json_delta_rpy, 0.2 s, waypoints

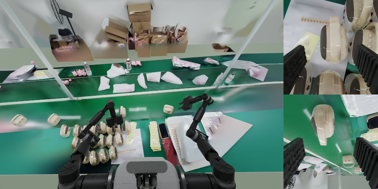R 676 -379 197, 20 54 -82, -94 34 -1, 58. L 434 254 169, -58 -17 -80, -29 96 0, 58. Camera -42 9 1266, 64 1 -77, -1 -100 -2

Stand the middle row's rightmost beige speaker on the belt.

{"right": {"position": {"x": 0.1, "y": 0.2, "z": 0.0}, "rotation": {"roll": 0.0, "pitch": -0.1, "yaw": 0.1}}, "left": {"position": {"x": -6.2, "y": 6.7, "z": -2.2}, "rotation": {"roll": -0.7, "pitch": 3.0, "yaw": 1.0}, "grip": 0.72}}
